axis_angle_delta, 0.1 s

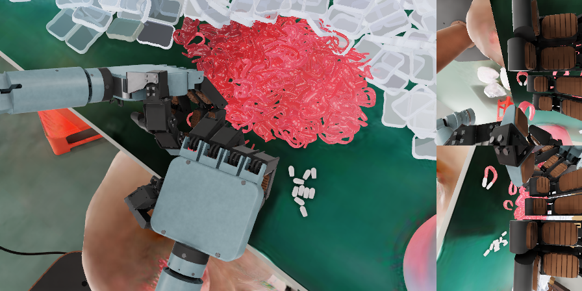R 463 -5 84, 39 8 -92, -92 12 -38, 6, tips -70 -82 98, -69 -100 104, -44 -102 97, -14 -82 62, 5 -92 53. L 455 28 66, -59 -63 -51, 73 -14 -67, 17, tips -68 82 99, -72 115 108, -44 112 100, -12 82 61, 8 92 52. Camera 287 -141 756, 27 20 -94, 62 -79 1

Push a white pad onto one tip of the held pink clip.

right position: 0.0 0.2 0.0; rotation: 0.71 -0.37 0.60 0.2; gripper: 0.5; thumb: -0.1 0.0 0.1; middle: 0.0 0.0 0.0; ring: 0.0 0.0 0.0; little: 0.0 0.0 -0.1
left position: 0.0 0.0 0.0; gripper: 1.5; thumb: -0.1 0.0 0.0; index: 0.0 0.0 0.0; middle: 0.0 0.0 0.0; ring: 0.0 0.0 0.0; little: 0.0 0.0 0.1
